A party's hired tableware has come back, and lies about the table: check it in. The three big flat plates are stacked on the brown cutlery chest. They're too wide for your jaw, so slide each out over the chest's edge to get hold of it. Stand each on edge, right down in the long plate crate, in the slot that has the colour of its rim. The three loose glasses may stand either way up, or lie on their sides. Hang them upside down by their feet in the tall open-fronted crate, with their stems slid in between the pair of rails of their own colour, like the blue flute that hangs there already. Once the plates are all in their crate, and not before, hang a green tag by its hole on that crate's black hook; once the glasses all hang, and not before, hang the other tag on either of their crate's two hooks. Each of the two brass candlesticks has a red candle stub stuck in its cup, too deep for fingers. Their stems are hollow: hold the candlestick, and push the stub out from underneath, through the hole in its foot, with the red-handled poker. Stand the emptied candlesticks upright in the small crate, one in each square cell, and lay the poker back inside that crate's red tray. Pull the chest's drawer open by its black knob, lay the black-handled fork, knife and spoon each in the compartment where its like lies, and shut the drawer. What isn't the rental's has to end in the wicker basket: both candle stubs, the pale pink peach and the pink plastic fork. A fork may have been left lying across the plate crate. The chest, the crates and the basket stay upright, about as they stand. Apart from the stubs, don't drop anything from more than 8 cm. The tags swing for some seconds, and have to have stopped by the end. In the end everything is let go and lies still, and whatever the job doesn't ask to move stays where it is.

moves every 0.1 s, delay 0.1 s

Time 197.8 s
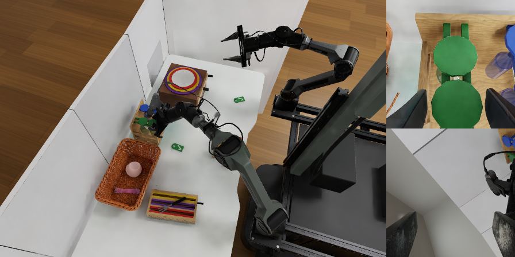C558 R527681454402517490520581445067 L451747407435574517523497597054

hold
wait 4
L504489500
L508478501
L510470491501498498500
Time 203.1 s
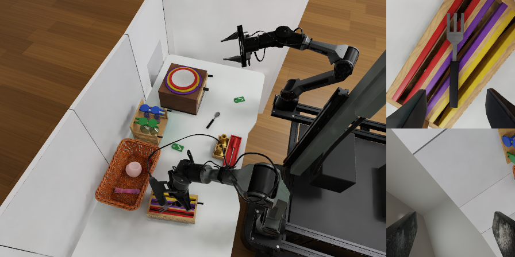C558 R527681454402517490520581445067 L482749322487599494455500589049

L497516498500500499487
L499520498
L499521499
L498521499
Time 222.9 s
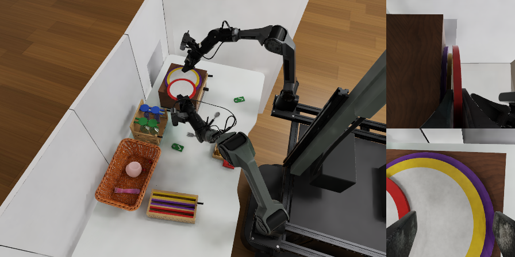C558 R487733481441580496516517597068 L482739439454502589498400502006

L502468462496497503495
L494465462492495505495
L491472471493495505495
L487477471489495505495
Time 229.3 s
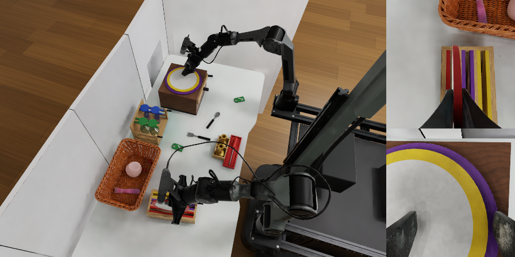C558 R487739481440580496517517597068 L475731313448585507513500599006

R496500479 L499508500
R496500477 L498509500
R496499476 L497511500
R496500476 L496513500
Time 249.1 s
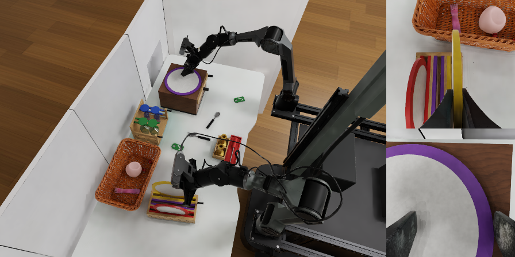C558 R485740481440580495515517597068 L481726327436577508513500599006

R501500476 L499514501
R501500475 L499516501
R501500475 L499520501
R502500475 L499522501
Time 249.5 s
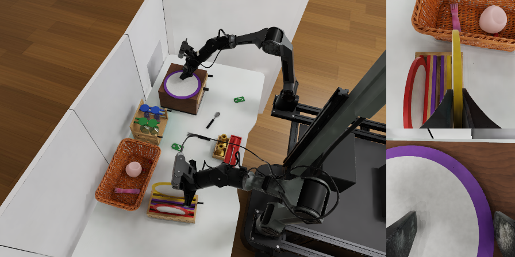C558 R484740476440580496515517597068 L481728327436576508512500599006

R503500481 L499523500
R504500487 L499522500
R504500492 L500519500
R505500494 L500514500
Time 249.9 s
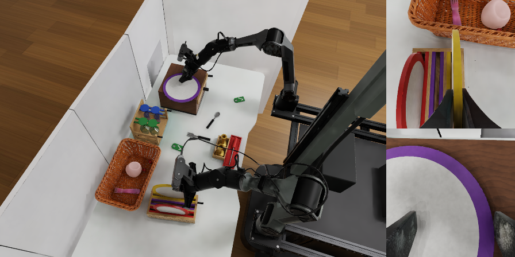C558 R483740471440580495515517597068 L481733327436576509513500599006

R505500495 L500513500
R505500495 L500514500
R504500496 L501515500
R503500497 L501516500500500497495
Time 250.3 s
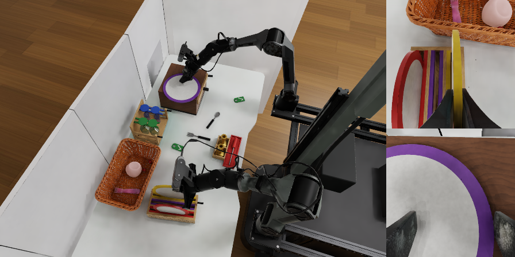C558 R484740471440580495515517597068 L481736327435576509513500599006

R502500498 L501515500
L501512500
L501509500
L501507500
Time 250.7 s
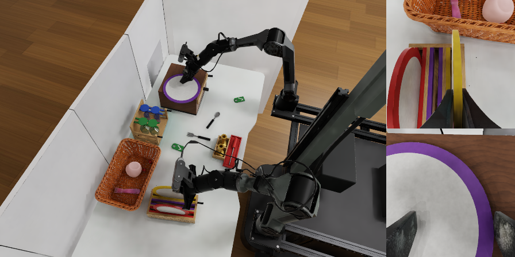C558 R485740470440580495515517598068 L481738327436576509513499599006

L501507500
L501507500
L501507500
L501506499
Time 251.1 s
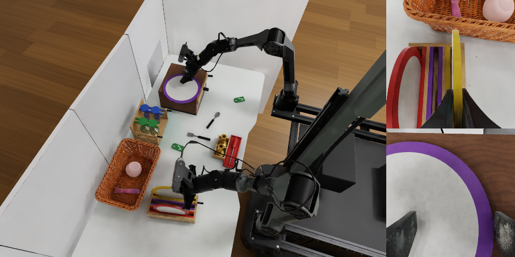C558 R485740470441580495515517598068 L481739327436576509513499599006

L500504499
hold
hold
hold
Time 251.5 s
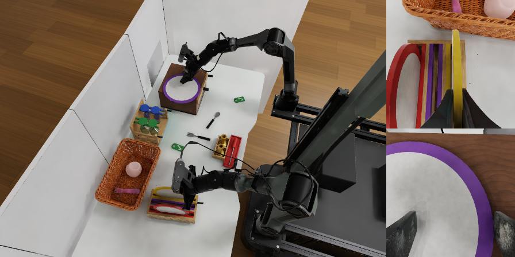C558 R485740470441580495515517598068 L481740327437577509513499599006

hold
R502488510 L500500500500500500514
R505478520 L500500500500500500512
R504478519 L500500500500500500509
R504469526
R504464529502501503500
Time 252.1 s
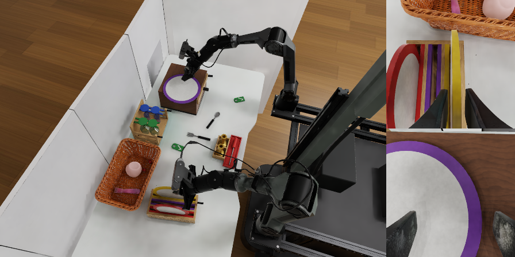C558 R487737472443582493514518597068 L481740327437577509513499599016

R503468526502501503500
R501477519502501503500 L505493499
R499487511502501502500 L509486499
R498492508 L513480497
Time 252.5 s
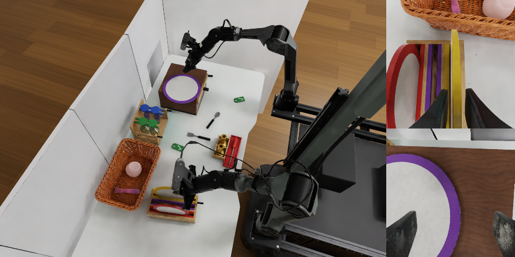C558 R488730478442581493514519597068 L482739327437577509513499599017

R497493508502501502500 L515476498
R496492508502501503500 L515475502
R496492508501501503500 L514475505502500501500
R497494507501501503500 L512478516507500501500
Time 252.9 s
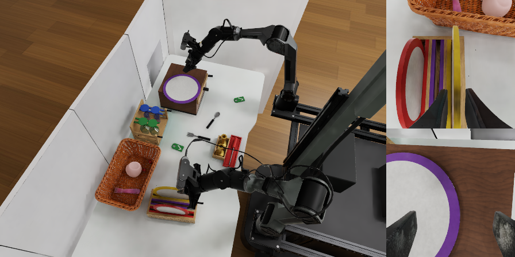C558 R488729478443582493514518597068 L486734326438578508513500599017

R497495505 L510481527512501501500
R498498503 L508487538516501500500
R498498501 L505491544519501499500
R498498501 L502493541517501499500
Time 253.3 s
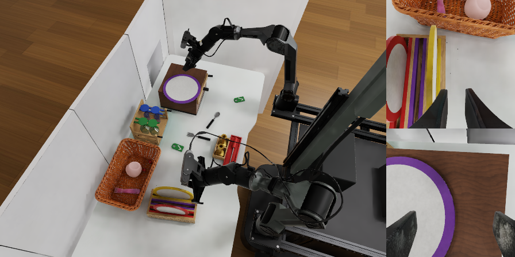C558 R488728480441581494514517598068 L490730334438577517513490599017

L500498543518502498500
L499502546518502497500
L498502545518502497500
L498502546519502497500
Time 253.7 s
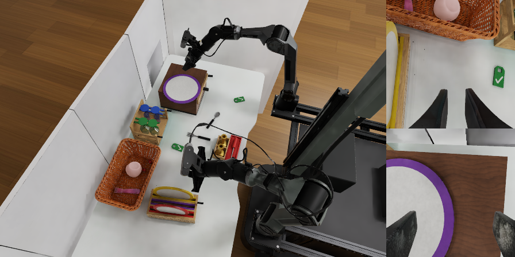C558 R488728480441581495514517598068 L490731347440574531514472595017

L497502547519503496500
L497501544518503497500
L497500545518503497500
L497500547519503497500
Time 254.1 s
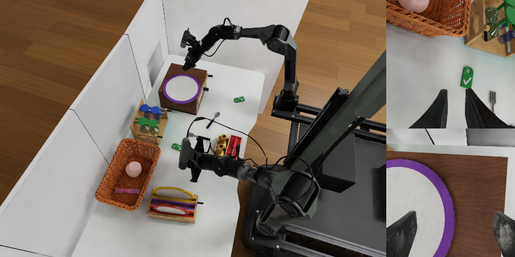C558 R488728480441580494514517598068 L489734360444570545515455588017

L497499543517503497500
L497499543518503496500
L496499545519503496500
L497498541517504497500
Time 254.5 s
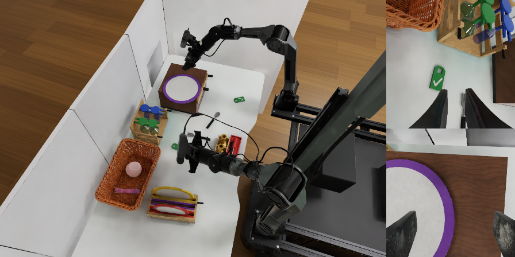C558 R488728480441580495514517598068 L488736373449563558513439578017

L498498543517505497500
L497497545519504496500
L498497539517504497500
L498496540518505497500
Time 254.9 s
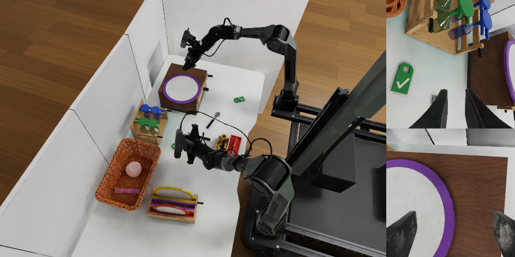C558 R488728480441580495514517598068 L487738385454554570512425565017

L497496543519505496500
L497496538516504497500
L498496540517504497500
L498496542519505496500
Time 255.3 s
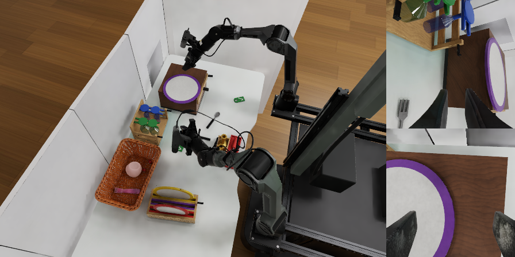C558 R488728480441580495514517598068 L486740397459543580510415551017

L498495536517504497500
L498495537518504496500
L498495541519504496500
L497494534516503497500
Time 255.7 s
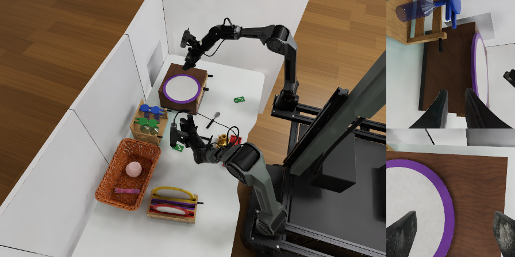C558 R488728480441580495514517598068 L485741408465531588507407535017

L498494533516503497500
L497493530516503497500
L497493530516503497500
L498493523513502498500
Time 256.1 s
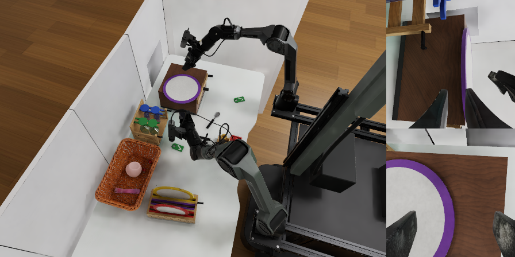C558 R488728480441580495514517598068 L484743419469518593504402520017

L499493519511502498500
L499493517510501499500
L499493515509501499500
L499493514508501499500
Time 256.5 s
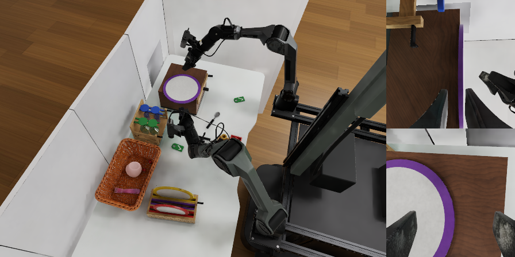C558 R488728480441580495514517598068 L484744425472510595501401510017

L499493513507501499500
L499493512507501500500
L499493512507501500500
L500493510507500500500
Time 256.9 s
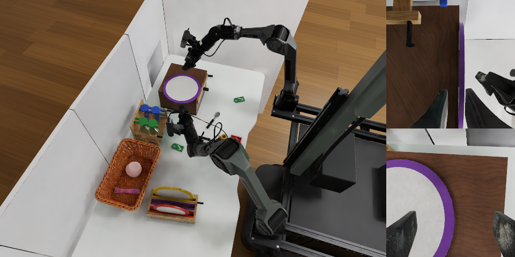C558 R488728480441580495514517598068 L484744428473505596499400505017

L500492507505500500500
L500491505504500501500
L499491504503500501500
L499491503503500501500
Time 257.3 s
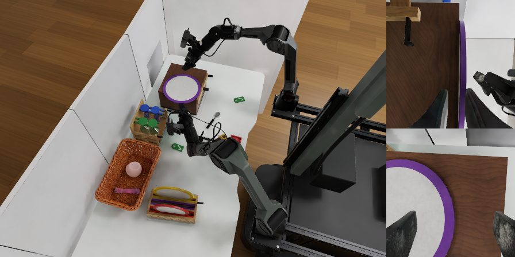C558 R488728480441580495514517598068 L484744429474503596498400502017

L500492503503500501500
L500493502
L500496501
L500498501
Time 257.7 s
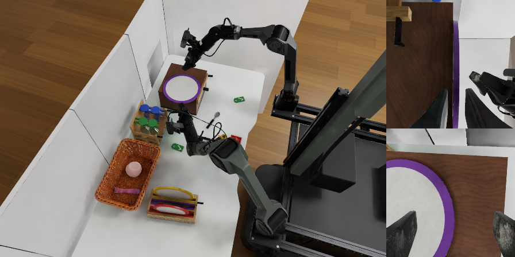C558 R488728480441580495514517598068 L484743430474500597499400500017

hold
hold
hold
hold
L499501504500500500530
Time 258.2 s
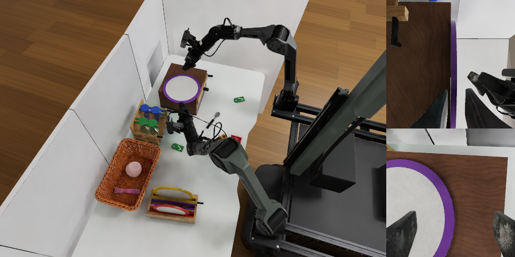C558 R488728480441580495514517598068 L484742430474500597499400499017

L497500508500499500530
L496500511500499500516
L496502512
L496503511
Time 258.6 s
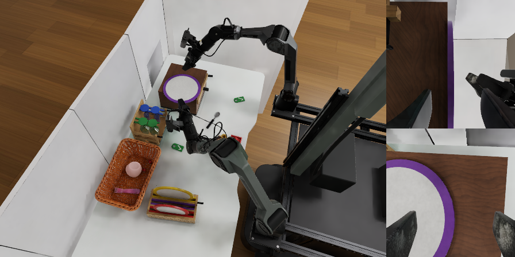C558 R488728480441580495514517598068 L483741433474498596500400498046

L496504511
L497504507
L497503507
L497503507
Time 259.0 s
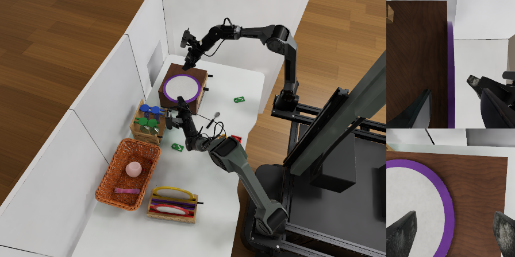C558 R488728480441580495514517598068 L482742436473498596500400498046

L497503507
L497503507
L497503507
L497503507
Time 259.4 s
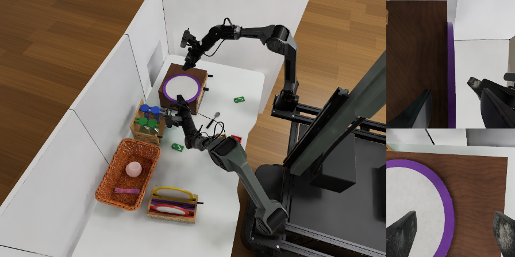C558 R488728480441580495514517598068 L481742439473498596500400498046

L498503505
L499503502
L499503500
L499503500
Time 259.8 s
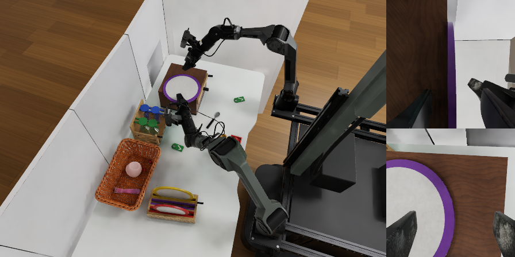C558 R488728480441580495514517598068 L481742440473498596500400498046

L499503500
L499503500
L499503500
hold
hold
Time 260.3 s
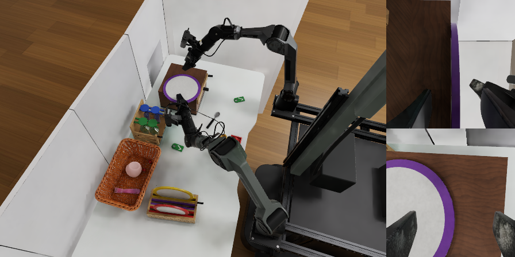C558 R488728480441580495514517598068 L481742440473500596499400499046

hold
hold
R515498498501501499500 L500500500500500500460
R530495496502502498500 L500500500500500500460
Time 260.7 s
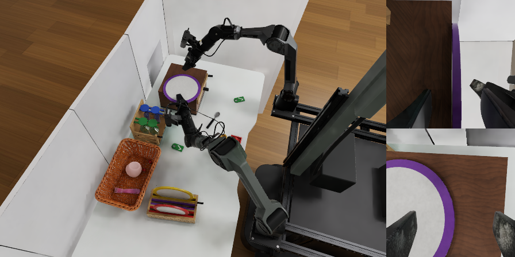C558 R488728480441580495514517598068 L481743440473500596499400499039

R541494495503502497500 L500500500500500500469
R545494496503503497500 L500500500500500500489
R546496497504503497500 L500499500500501500495
R546497497504503497500 L500499500500501500495
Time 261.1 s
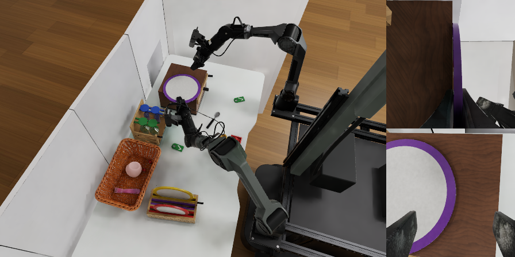C558 R500725477442581497517515597068 L481743440473500596499400500006

R532499498503502497500 L500499500500500500495
R532499498503501497500
R537499497503502497500
R545500495503502497500
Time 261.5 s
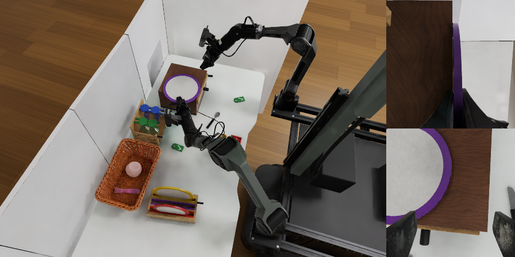C558 R511722477443582501519512597068 L481743440473500596499400500006

R534502496502501497500
R534502496502501496500
R539501495503501496500
R547501493503502495500
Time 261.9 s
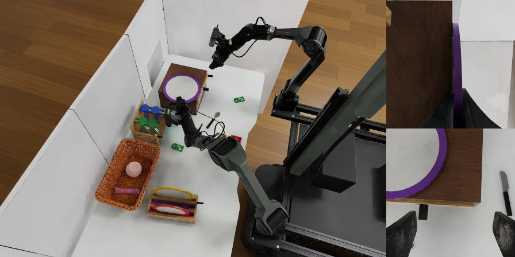C558 R521720475443582504521509597068 L481743440473500596499400500006

R535503495502501496500
R535503495502502496500
R539503494502502496500
R547503493503502495500
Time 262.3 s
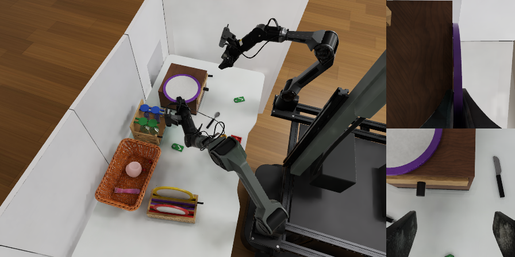C558 R533718474444583508523506597068 L481743440473500596499400500006

R535504495502501496500
R535505494502502496500 L501494493
R539505493503502496500 L502488487
R547504492503503495500 L502483482
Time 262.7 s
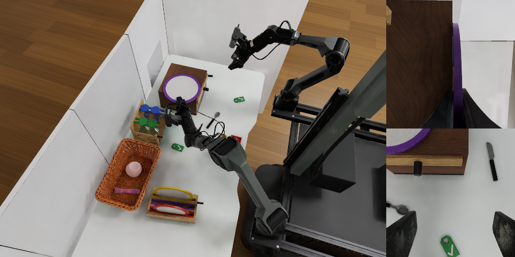C558 R544717472445583512526503597068 L481743440473501596499400500006

R535505495502502495500 L501484486
R520506497501501496500 L502480479501500502495
R509507499500500496500 L505475470501499503495
R506507500500500497500 L505467464496497504495
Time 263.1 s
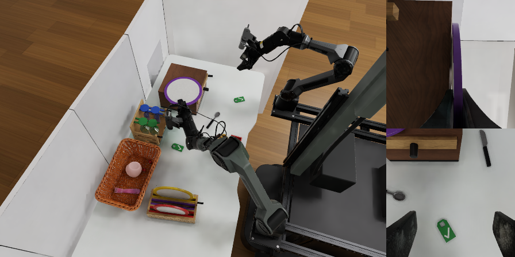C558 R552716470446583515528501596068 L483741434473504596496400504006

R506507500500500497500 L503460464493494506495
R505507500500500497500 L500462476495495507495
R504506499 L499461477492495507495
R503503499 L499462474488493507495
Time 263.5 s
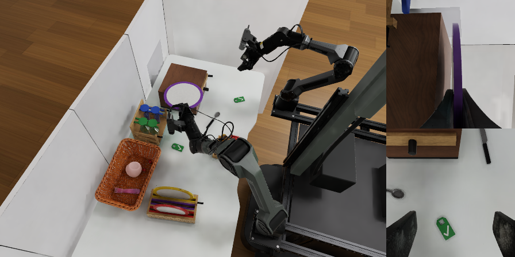C558 R553717470448584515528500596068 L484733424468513594499401513006

R501502499 L498470477489494506495
L500469475488494507495
L502468472486493507495
L502474477489495506495
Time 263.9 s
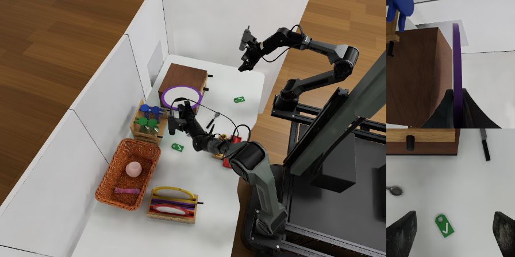C558 R554718471449585515528500596068 L483726415461525588501404528006

L503472475488495507495
L503472472487494507495
L504476475488495507495
L503474473488496507495
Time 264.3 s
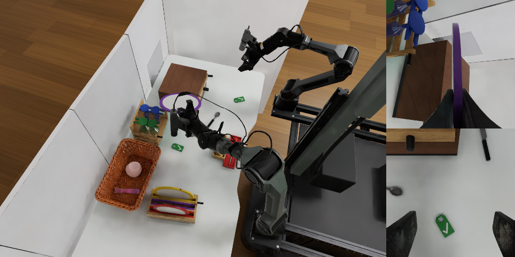C558 R554718470449585515528500596068 L484719406453537580504410544006

L503473469487496507495
L503476472488496506495
L503475469487496507495
L503475467487497507495
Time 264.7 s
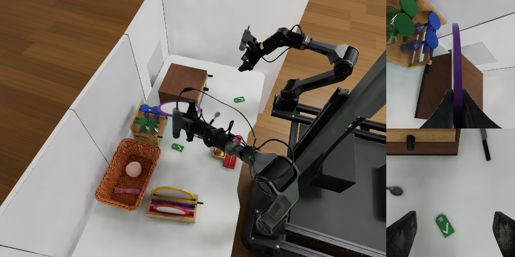C558 R554718470449585515528500596068 L484713396447547571505418557006

L502475467487497507495
L502475464486498506495
L501476462486498505495
L499473461486499506495
